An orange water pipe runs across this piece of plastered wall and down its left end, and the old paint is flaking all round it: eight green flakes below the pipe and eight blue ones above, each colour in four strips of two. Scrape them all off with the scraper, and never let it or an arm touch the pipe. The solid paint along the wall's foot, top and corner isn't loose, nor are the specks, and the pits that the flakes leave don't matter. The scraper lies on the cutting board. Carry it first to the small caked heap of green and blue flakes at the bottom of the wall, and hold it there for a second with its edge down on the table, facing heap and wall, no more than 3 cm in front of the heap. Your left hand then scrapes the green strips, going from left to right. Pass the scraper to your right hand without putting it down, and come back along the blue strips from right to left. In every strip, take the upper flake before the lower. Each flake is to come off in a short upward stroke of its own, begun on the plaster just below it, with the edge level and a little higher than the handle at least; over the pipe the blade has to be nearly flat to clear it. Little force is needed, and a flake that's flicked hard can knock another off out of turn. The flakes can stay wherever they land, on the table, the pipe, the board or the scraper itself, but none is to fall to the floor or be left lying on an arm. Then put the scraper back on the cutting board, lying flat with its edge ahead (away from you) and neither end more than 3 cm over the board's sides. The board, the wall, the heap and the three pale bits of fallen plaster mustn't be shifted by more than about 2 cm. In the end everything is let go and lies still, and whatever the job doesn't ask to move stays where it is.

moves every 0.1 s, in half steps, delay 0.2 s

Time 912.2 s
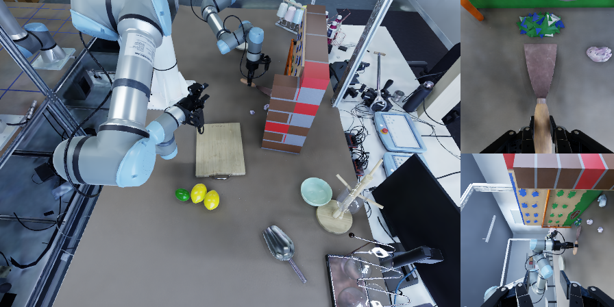C554 R484663455555504584498600496055 L537733553497600500482500402028

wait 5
L501488502
L498476501
L499444503500500496490
L500416504500500491490
L508408512497498477490
L515410520494498462490
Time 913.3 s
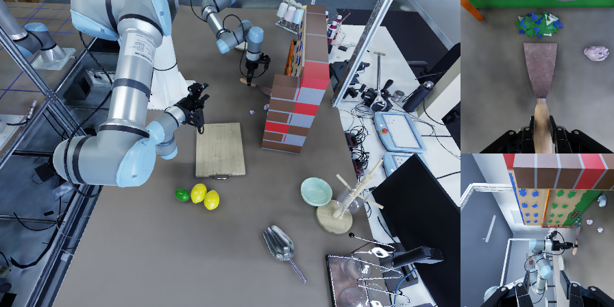C554 R484663455555504584498600496055 L536730552497600500482500402028

L526430525491498444490
L530452527488498429490
L541466528485498418490
L549474529484498412490
